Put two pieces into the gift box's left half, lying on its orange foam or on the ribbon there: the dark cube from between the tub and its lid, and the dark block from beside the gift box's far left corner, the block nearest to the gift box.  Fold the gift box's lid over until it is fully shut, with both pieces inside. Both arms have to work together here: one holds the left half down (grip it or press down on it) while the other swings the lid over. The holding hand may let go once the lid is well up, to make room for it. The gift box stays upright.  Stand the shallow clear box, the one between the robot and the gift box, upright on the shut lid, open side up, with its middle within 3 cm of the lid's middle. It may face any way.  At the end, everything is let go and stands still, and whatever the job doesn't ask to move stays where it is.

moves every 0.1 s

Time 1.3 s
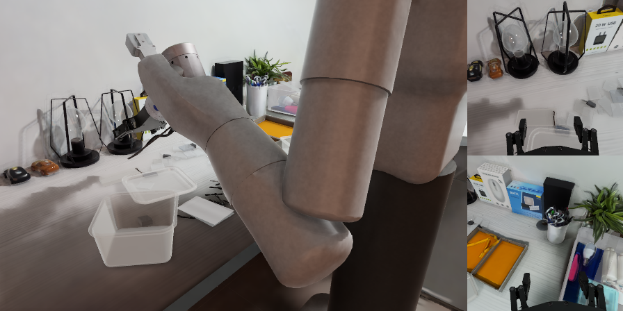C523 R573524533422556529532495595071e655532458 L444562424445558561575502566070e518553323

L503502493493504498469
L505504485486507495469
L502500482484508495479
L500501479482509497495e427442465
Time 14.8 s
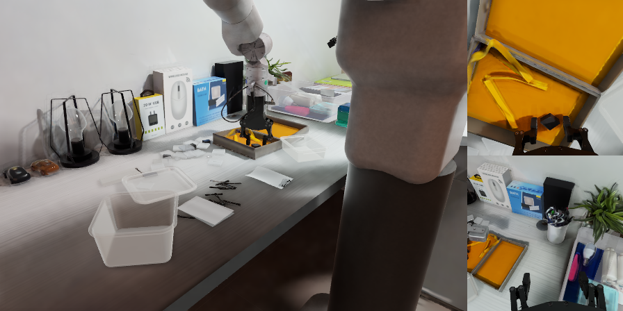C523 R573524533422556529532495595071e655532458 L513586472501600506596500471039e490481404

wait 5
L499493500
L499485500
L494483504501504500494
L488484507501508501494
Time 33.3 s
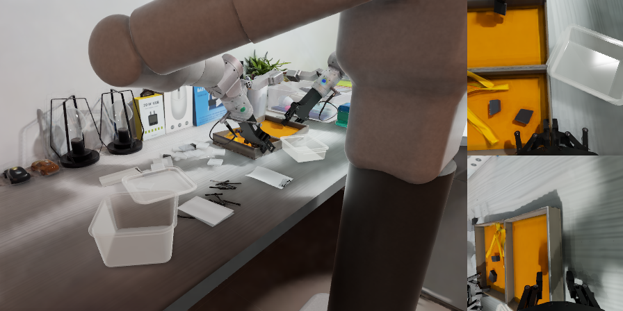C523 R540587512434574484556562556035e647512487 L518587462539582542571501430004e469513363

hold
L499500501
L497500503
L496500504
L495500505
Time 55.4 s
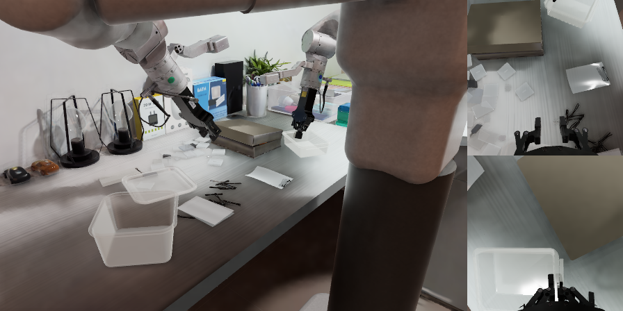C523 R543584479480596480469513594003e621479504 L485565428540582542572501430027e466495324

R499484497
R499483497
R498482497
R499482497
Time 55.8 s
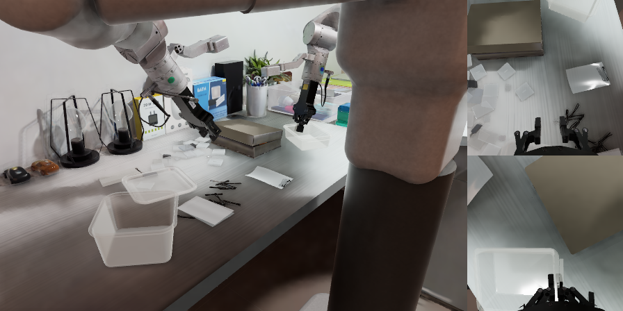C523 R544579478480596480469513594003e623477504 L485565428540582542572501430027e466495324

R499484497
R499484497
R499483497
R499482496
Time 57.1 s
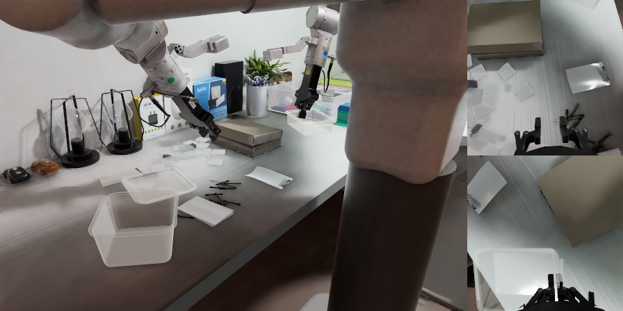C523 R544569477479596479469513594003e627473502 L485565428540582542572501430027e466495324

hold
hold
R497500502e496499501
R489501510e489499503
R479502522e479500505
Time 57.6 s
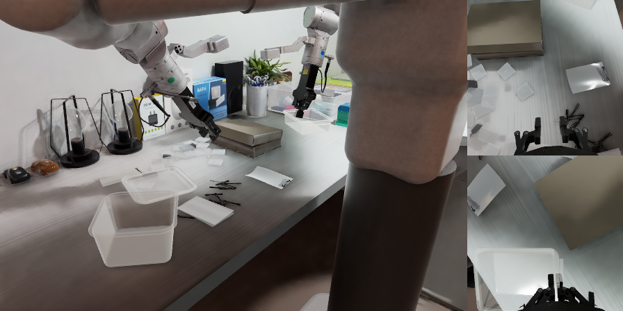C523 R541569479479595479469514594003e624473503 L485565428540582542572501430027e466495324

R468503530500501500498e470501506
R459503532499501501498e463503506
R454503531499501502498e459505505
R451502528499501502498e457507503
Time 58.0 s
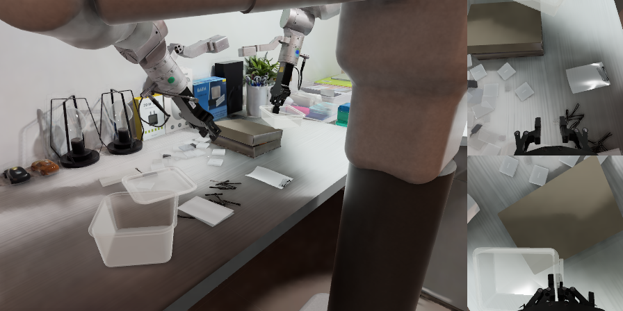C523 R525570491477595477470515594003e610474505 L485565428540582542572501430027e466495324

R450500523498500502498e457509500
R453499517497499503498e460510498
R459500511497499503498e466510497
R469501507e474508497
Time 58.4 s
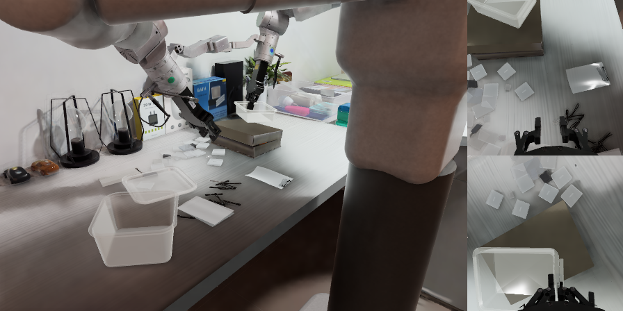C523 R507569497474593473468518593003e596477504 L485565428540582542572501430027e466495324

R481501503499500501498e484506497
R492501500e494502499
hold
hold
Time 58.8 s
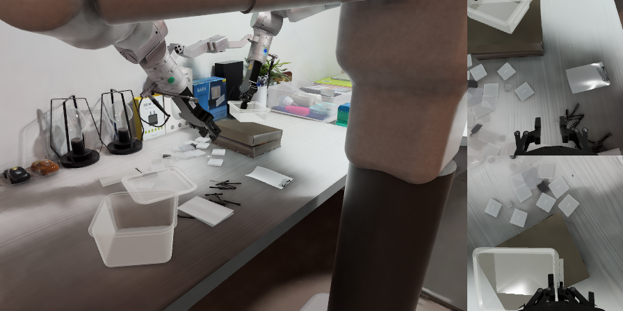C523 R504569497473592473468518593003e592478503 L485565428540582542572501430027e466495324

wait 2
R501503501
R501506501
R501507501
R500507501
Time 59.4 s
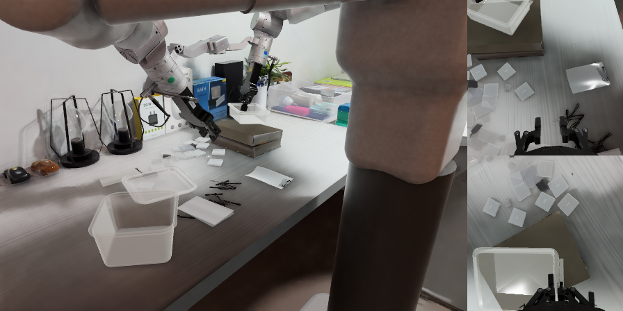C523 R504571498473592472468518593003e592479503 L485565428540582542572501430027e466495324

R500506500
R500504500
R501504500
R500504501
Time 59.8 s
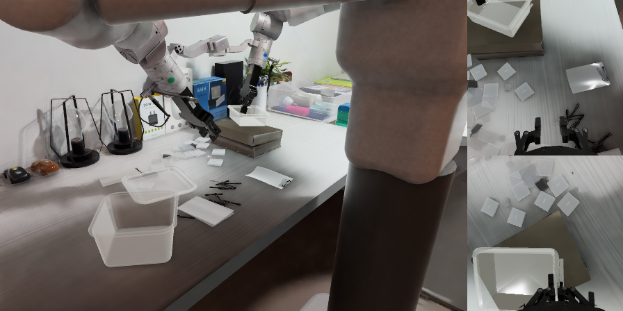C523 R504572498473592472468518593003e592480503 L485565428540582542572501430027e466495324

R500505501
R501505501
R501506500
R501506501
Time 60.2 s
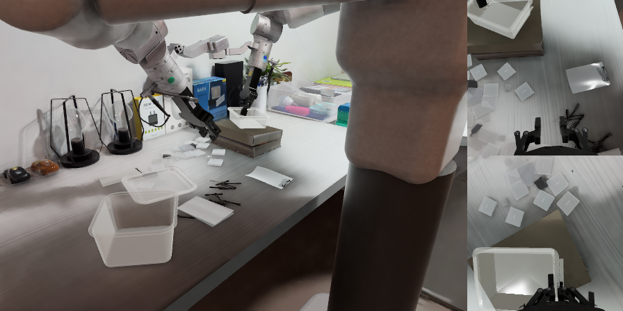C523 R504574498473592472468518593003e591480503 L485565428540582542572501430027e466495324

R500505501
R500504501
R500505500
R501504500
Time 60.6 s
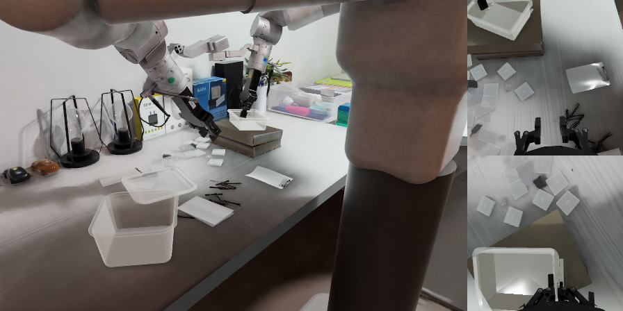C523 R503575498473592472468518593003e591481503 L485565428540582542572501430027e466495324

R501502500500500500534
R501502501500500500534
R501502501500500500526
R501501501500500500508
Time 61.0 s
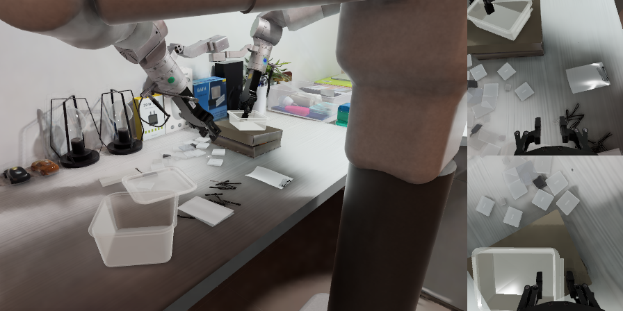C523 R503576498472592472468518593035e591481503 L485565428540582542572501430027e466495324

hold
hold
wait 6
R501495501
R503489503
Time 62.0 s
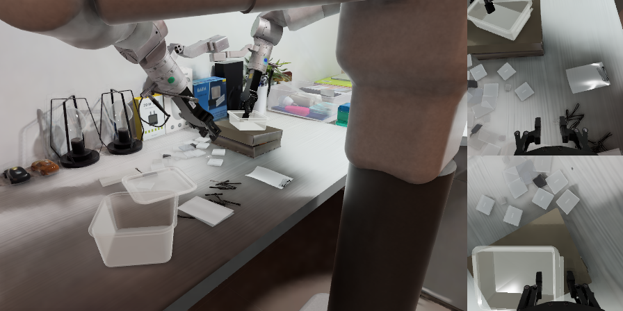C523 R504575498473592472468519593036e591481503 L485565428540582542572501430027e466495324

R503485504
R502486504
R503487504
R504486504
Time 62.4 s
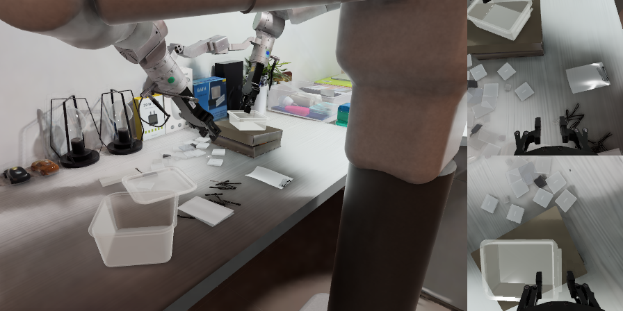C523 R505570499473592472468519593036e593479504 L485565428540582542572501430027e466495324

R503485504
R502487503
R502487503
R503486504
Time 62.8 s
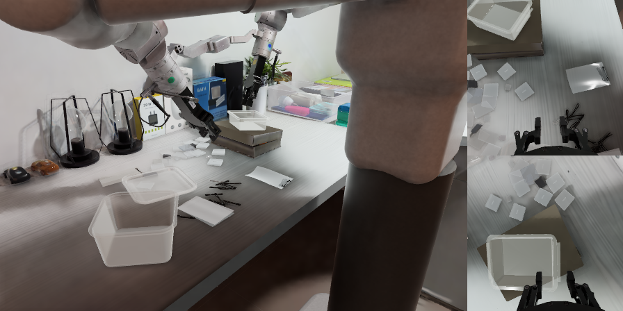C523 R507565501473592472468519593036e596476504 L485565428540582542572501430027e466495324

R503484504
R503486504
R501492502
R500497500
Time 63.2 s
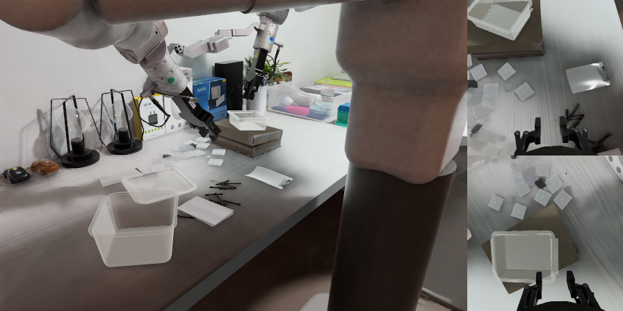C523 R508561502472592472468518593036e597474504 L485565428539582542572501430027e466495324

hold
hold
hold
hold
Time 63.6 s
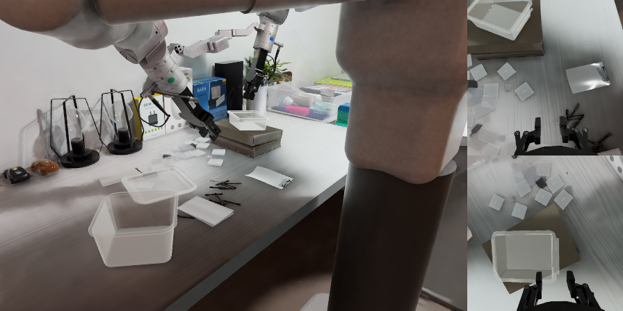C523 R508561502473592472468518593036e597474504 L485565428539582542572501430027e466495324

hold
hold
hold
hold
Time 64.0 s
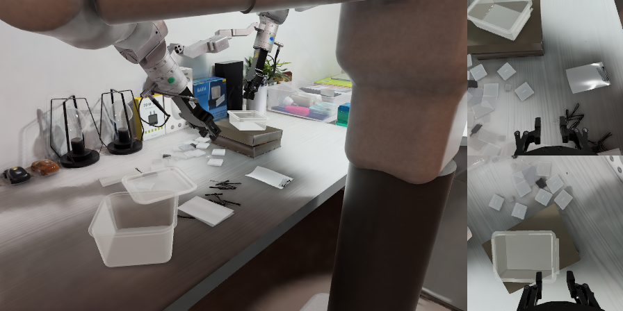C523 R508561502473592472467518593036e597474504 L485565428539582542572501430027e466495324

hold
hold
hold
hold
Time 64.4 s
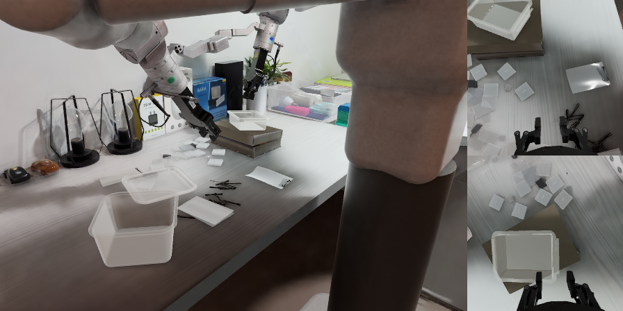C523 R508561502473592472468518593036e597474504 L485565428539582542572501430027e466495324

done
